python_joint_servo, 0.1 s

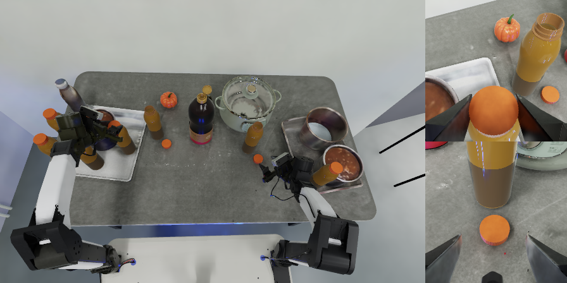R joints -12 84 34 5 -34 -30, 358 -287 63, 67 41 -62, 52 -85 0, 62. L joints 10 91 75 -27 27 23, 451 301 202, 70 -34 -63, -42 -91 1, 41. Camera 6 0 949, 45 -6 -89, -3 -100 5
right.servo_j([-0.216, 1.462, 0.596, 0.079, -0.585, -0.526])
right.gripper.move(0.062)
left.servo_j([0.177, 1.586, 1.312, -0.474, 0.474, 0.406])
left.gripper.move(0.041)

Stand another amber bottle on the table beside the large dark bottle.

left.servo_j([0.178, 1.585, 1.320, -0.480, 0.475, 0.407])
left.gripper.move(0.000)
